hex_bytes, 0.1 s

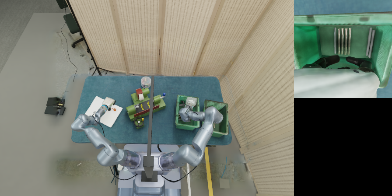R 323 1242 592, -2 98 -18, 15 18 97, 14, tips 0 106 102, -20 122 130, -26 79 87, -42 75 79, -59 69 78. L -338 1318 635, 4 100 1, 48 -3 87, 44, tips 4 87 123, 21 126 146, 30 69 105, 44 68 91, 58 62 77. Camera 1407, -2 88 48, 100 2 0

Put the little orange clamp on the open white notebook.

8947C57BF7DD7F77F6C898008008008008008008008008008008008008008008008377D475A7B87A9802804800800800800800800800800800800800800800800800
